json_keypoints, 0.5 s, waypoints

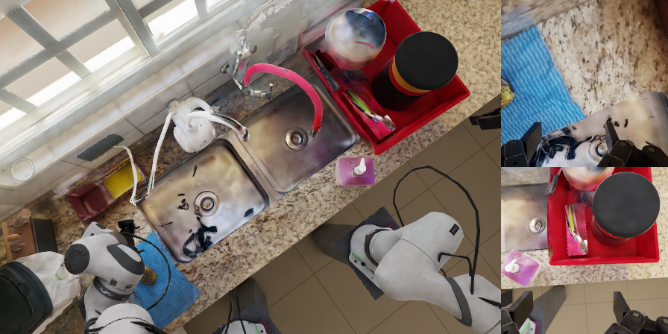R 201 -590 462, 26 -2 -97, -9 -100 0, 88. L 481 361 86, 2 -10 -100, 91 -40 6, 74. Camera 318 16 1214, 13 -9 -99, -58 -82 0
{"right": {"points": [170.3, -588.4, 577.9, 206.0, -536.7, 462.2, 196.9, -644.3, 461.7]}, "left": {"points": [478.5, 372.4, 205.6, 523.5, 342.2, 88.7, 438.0, 379.8, 83.5]}}

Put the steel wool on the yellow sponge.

{"right": {"points": [170.3, -588.4, 577.8, 206.0, -536.6, 462.1, 196.8, -644.4, 461.7]}, "left": {"points": [374.3, 413.3, 195.4, 406.0, 388.1, 73.1, 338.4, 453.2, 78.3]}}
